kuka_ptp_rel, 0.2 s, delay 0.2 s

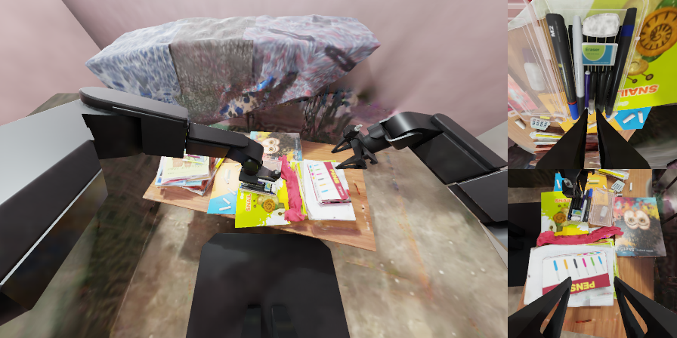R joints -30 46 30 -84 -61 71 64, 497 -239 168, 3 58 -81, 100 -6 0, 63. L joints 69 -19 -112 88 58 -20 -68, 475 66 58, 2 14 -99, -98 20 0, 13. Torso joints 200. Base. Camera 217 23 572, 51 4 -86, 2 -100 -4

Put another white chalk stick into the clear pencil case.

R: GRIP(62.7)
L: PTP_REL {A1 0.90, A2 -5.41, A3 -1.05, A4 5.59, A5 -6.82, A6 -5.27, A7 5.01}
L: GRIP(26.3)
